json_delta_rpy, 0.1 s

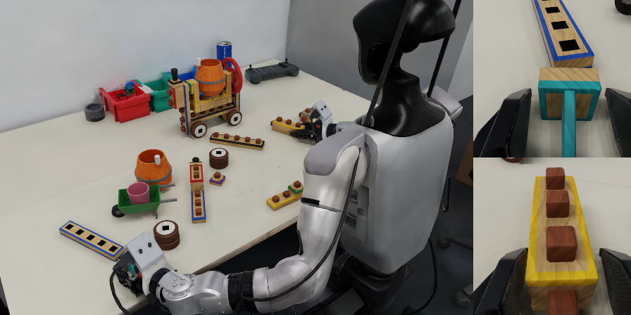R 403 -183 17, 91 31 -27, 32 -95 0, 44. L 219 439 16, 94 18 -28, 19 -98 0, 45. Camera -325 574 625, 67 -49 -57, -59 -81 0

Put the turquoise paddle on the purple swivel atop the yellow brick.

{"right": {"grip": 0.55}, "left": {"position": {"x": -1.2, "y": -0.2, "z": -1.6}, "rotation": {"roll": -0.1, "pitch": 0.1, "yaw": 0.1}, "grip": 0.56}}
